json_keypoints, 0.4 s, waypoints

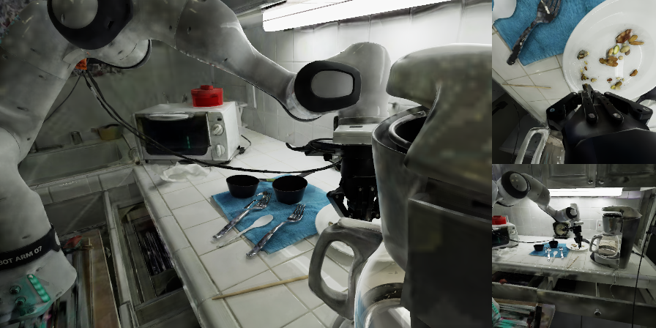R 566 -405 36, -22 -20 -95, 93 -33 -15, 9. Camera 162 -696 374, 47 81 -36, 85 -52 -7
{"arm": {"points": [592.8, -380.9, 150.7, 552.7, -400.4, 38.4, 579.4, -410.0, 34.2]}}

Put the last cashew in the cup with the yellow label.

{"arm": {"points": [592.2, -381.7, 170.3, 555.0, -404.6, 58.0, 573.6, -411.1, 55.0]}}
